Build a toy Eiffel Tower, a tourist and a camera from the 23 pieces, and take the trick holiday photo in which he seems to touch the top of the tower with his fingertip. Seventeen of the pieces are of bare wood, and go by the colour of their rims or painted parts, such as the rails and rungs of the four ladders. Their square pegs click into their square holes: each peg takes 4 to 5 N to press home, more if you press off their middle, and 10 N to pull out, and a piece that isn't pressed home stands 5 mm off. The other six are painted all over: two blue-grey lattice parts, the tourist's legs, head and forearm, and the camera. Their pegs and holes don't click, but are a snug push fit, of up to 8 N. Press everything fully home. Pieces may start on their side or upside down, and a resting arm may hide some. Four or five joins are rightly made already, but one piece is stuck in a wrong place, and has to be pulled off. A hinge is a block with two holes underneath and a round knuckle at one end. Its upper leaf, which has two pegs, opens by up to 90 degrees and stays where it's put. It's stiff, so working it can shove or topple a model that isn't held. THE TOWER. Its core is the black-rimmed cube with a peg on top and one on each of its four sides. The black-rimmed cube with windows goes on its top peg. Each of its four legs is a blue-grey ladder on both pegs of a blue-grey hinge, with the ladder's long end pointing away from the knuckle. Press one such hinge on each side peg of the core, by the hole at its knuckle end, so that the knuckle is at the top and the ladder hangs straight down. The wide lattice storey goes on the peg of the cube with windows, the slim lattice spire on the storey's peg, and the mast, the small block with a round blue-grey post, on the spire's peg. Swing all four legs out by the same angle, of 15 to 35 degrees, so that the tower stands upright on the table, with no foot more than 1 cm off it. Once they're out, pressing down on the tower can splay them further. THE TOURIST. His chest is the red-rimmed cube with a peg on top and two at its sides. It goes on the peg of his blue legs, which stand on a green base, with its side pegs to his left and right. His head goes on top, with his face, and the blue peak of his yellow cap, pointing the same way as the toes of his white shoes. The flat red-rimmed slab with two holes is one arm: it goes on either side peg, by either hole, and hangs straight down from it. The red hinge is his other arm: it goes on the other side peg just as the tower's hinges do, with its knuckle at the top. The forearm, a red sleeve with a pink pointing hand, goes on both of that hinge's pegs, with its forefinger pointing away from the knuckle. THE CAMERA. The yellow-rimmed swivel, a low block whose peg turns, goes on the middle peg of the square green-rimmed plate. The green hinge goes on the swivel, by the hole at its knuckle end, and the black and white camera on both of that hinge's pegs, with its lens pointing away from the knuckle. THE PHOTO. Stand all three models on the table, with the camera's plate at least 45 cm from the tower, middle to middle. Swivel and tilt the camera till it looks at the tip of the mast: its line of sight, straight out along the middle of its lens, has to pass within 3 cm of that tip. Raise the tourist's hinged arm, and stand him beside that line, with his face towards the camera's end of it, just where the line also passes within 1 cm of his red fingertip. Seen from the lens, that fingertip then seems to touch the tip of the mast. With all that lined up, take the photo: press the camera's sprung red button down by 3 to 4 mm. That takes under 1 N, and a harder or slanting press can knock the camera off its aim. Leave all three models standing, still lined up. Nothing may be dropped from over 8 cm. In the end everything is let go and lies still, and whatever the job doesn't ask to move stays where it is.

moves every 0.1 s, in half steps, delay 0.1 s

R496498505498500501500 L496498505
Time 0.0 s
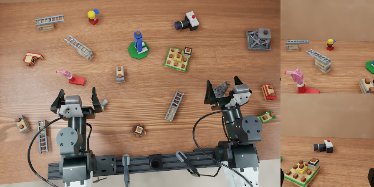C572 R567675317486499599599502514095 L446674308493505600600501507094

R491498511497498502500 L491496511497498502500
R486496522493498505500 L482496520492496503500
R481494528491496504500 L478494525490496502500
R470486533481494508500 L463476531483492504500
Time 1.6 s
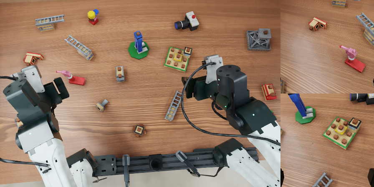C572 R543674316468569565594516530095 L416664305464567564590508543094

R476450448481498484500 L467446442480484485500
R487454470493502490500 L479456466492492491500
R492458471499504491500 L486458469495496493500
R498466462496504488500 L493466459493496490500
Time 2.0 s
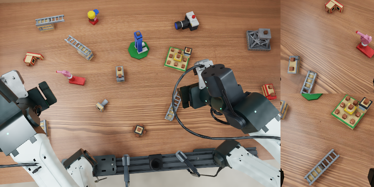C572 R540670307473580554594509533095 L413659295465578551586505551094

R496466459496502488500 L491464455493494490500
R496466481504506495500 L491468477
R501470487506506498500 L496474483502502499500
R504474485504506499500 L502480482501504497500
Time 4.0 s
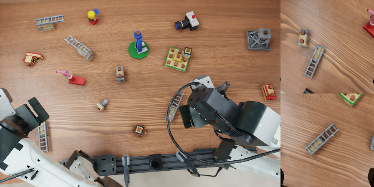C572 R540668292482586548593500536095 L413656280470586542583501557094

R499480506506504505500 L501484504505502504500
R500480507506504505500 L499484506505502504500
R500480507508504504500 L499486506505502504500
R499480506508504504500 L499486506505502504500
R500480507508504504500 L499486506
R499480506506504505500 L499486506
R499480506506504505500 L499486506
R499480506506504505500 L499486506
R499480506506502505500 L499486506
R499480506506502505500 L499486506
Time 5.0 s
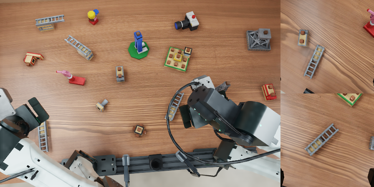C572 R540668292482586548594500535095 L412655281470585543583501556094

R499480506506502505500 L499490506
R499480506506502505500 L499494503
R499480506506502505500
R499480506506502505500
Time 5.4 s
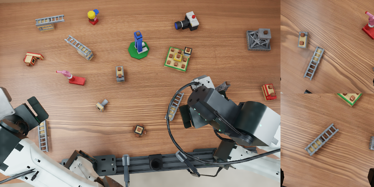C572 R540667292482586548594500535095 L413654281470585543583501556094

R499482506505502504500
R501488504
R501494504
hold
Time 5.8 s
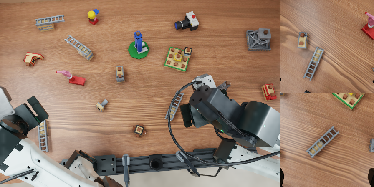C572 R540665293481585549594501535095 L413654281470585544583501556094

hold
R499496516 L499500513500504500500
R496496529500504500500 L499502527500506500500
R490492553500506500500 L500500549499512498500
R485490566497506499500 L497504563498514497500
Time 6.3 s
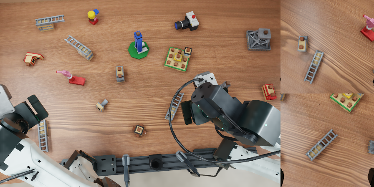C572 R541663297481583552595502531095 L413653285471583547586502551094

R481492574496504498500 L491506572498514497500
R480490577496502501500 L491508572496514498500
R482492569496500501500 L493506563496512498500
R480486570497500502500 L494504565494514499500
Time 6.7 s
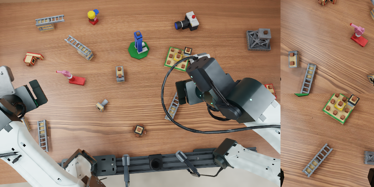C572 R538662312487584552597500524095 L411654299479584550592500539094

R480488572497502502500 L493500571497516499500
R479488575498504501500 L494502572497516499500
R482492576498504501500 L497506573497518499500
R483490580498504501500 L499506576497520499500
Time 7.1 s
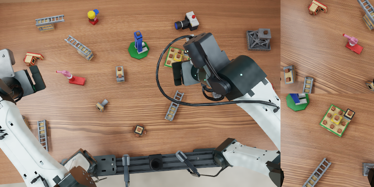C572 R536659323490584553598500519095 L410653310483584551595500531094

R486492578497504502500 L501506575497520499500
R485494576497506502500 L502508574497522499500
R486494571497506502500 L505506570498522501500
R487496562498506501500 L504504563500520500500
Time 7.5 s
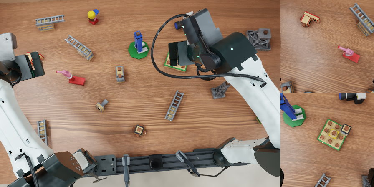C572 R534657337492584554599500514095 L408653322488585552598501521094

R490502546 L506506547499516498500
R493504536496504501500 L506506540499514498500
R496504532 L508506536497512499500
R497506531 L508506533497512499500
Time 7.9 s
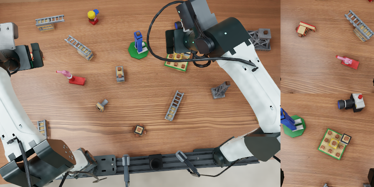C572 R533655345494584555599500511095 L408653330492584553599501514094

R497508527496502501500 L507508527497510499500
R496508522 L508510522496508498500
R495508518496502501500 L508510519496508498500
R497510517 L510510518496508498500
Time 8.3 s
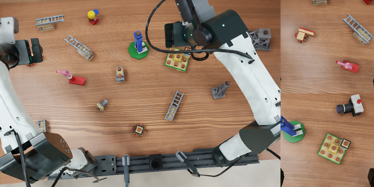C572 R533654347494583555599500510095 L407653333493584554599501511094

R496510519 L510512518496508498500
R496510519497502499500 L510512518496508498500
R497512514 L511514512495506496500
R500512507 L510512508495504496500
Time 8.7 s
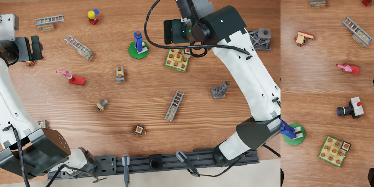C572 R532654349494583555600500510095 L407653335494584554600502509094

R500510507 L511512505495504496500
R500510507 L511512505496504498500
R500510507 L512514504495504496500
R502512506 L511514505495502496500
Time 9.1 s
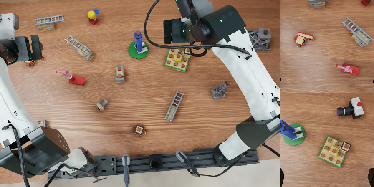C572 R532654350494583555600501509095 L407652335494584554600502508094

R502512506 L511514505
R501510504 L511514505
R501508504 L509512503
R501508504 L509514503
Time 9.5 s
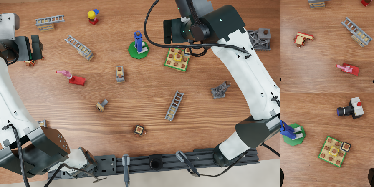C572 R532654350494583555600501509095 L407653335494584554600502508094

R502510503 L509514503
R501510502 L509514503
R501510502 L509514503
R501510502 L509514503
R501510502 L509514503
R501510502 L509514503
R501510502 L508512502
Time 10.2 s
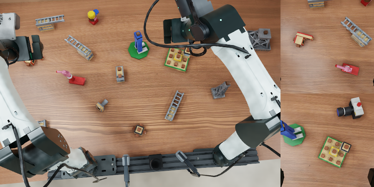C572 R532654350495584555600500509095 L408653335495584554600501507094

R501508502 L506508501
R500506500 L503504501
R500504500
hold
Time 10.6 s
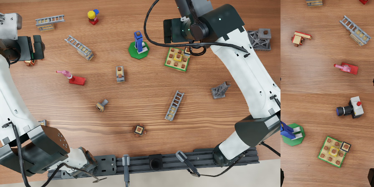C572 R532655350495584554600500509095 L408654336496585553600500507094

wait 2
R514502500 L514502500
R529500499 L527500501
R550500499497498499500 L552500501496498498500
R564500494494494499500 L565500496494496499500
R575494489496492501500 L576500491494492502500
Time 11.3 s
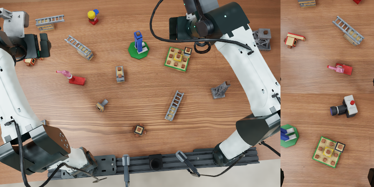C572 R540657353498585552600499505095 L417654338500586552600499503094

R579488484498490501500 L579498487495490503500
R570486481498490501500 L566498486495488503500
R566488483499488503500 L561500487495486503500
R567492485499488503500 L563504486495486503500
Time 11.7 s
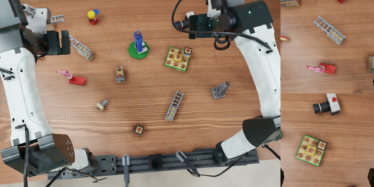C572 R557657353499587550600499503095 L433654340501587550600498501094

R569494487499488503500 L565506484495488503500
R567490485501486502500 L566502486498486504500
R567490485502486503500 L564502487498486504500
R565490484502486503500 L561502487501486504500
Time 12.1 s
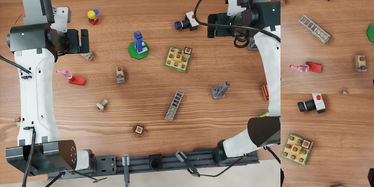C572 R572657354499587549600499503095 L448654340501587549600498501094

R565490484504486502500 L560502488501486504500
R563490483504486502500 L561500487503484505500
R560488485504486502500 L559498491503484505500
R559488486507486503500 L556496493505484504500
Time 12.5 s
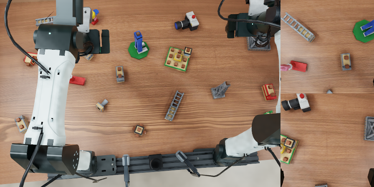C572 R585657353499587549600500503095 L461655340501588548600499501094

R553484492508486502500 L547496497508484504500
R545484495509486503500 L540494502508486504500
R527484501508486502500 L524494503508486504500
R519484504508486502500 L517496507506486505500
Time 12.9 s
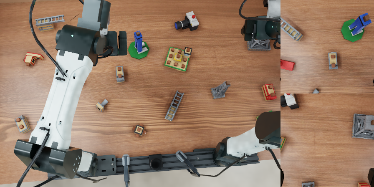C572 R596657351498587550600500504095 L472655338500587549600499502094

R515486507508488502500 L514494510506488505500
R515490504507490503500 L512494511508490504500
R511492505507490503500 L507494510507490503500
R509490506507492503500 L504492509507490503500
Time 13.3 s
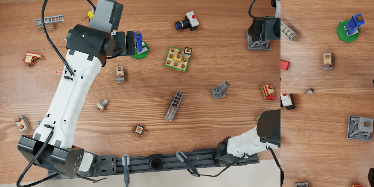C572 R600657351497586551600500505095 L476655339499587550600499503094

R505488507507492503500 L501492509505492504500
R503488508507492503500 L503494508506492505500
R505488507506492501500 L503494508506492505500
R505490507506492501500 L503494508506492505500
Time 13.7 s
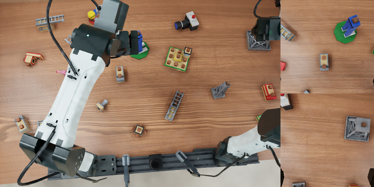C572 R603657351497586552600500506095 L479655339499586551600499504094

R502490506506494501500 L496494508505492504500
R496490505504494502500 L491494508505492504500
R492490506505494504500 L488494508505494504500
R492490506505494504500 L488494508506494505500
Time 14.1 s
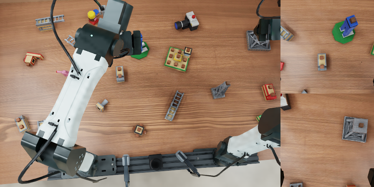C572 R604656351497585552600500506095 L480655339499586551600498505094

R491492504505494504500 L487494506506494505500
R491492504504494502500 L487494506506494505500
R491492504504494502500 L487494506505494504500
R491492504504494502500 L489494505505494504500
